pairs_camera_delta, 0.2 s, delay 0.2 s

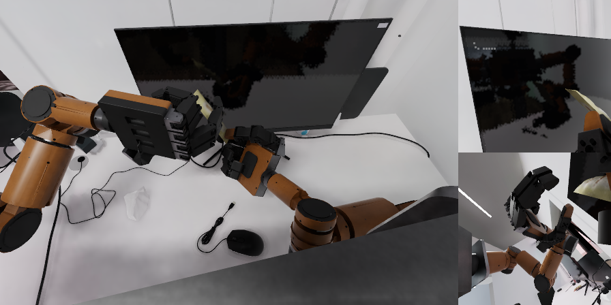R -26 -49 599, -76 -46 -46, 60 -23 -77, 0, tips -99 -87 134, -86 -95 130, -43 -75 99, -37 -90 43, -19 -109 34. L -71 -91 504, 36 -58 73, 81 -19 -56, 64, tips -94 70 152, -112 137 154, -87 155 152, -37 91 42, -19 109 35. Base. Head -12 55. Camera 705, 0 -58 -82

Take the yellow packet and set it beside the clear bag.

R: thumb thumb_x=+0 thumb_y=+0 thumb_z=+0 index index_x=+0 index_y=+0 index_z=+0 middle middle_x=+0 middle_y=+0 middle_z=+0 ring ring_x=+0 ring_y=+0 ring_z=+0 little little_x=+0 little_y=+0 little_z=+0 | L: position x=+2 y=-13 z=+19 rotation rx=+0.3 ry=+2.6 rz=-0.2 grip=-14 thumb thumb_x=+0 thumb_y=+3 thumb_z=-2 index index_x=+9 index_y=-12 index_z=-2 middle middle_x=+9 middle_y=-12 middle_z=-2 ring ring_x=+0 ring_y=+0 ring_z=+0 little little_x=+0 little_y=+0 little_z=+0 | base forward=+0 left=+0 turn_left=+0.0 | head pan=+0.1 tilt=+0.0
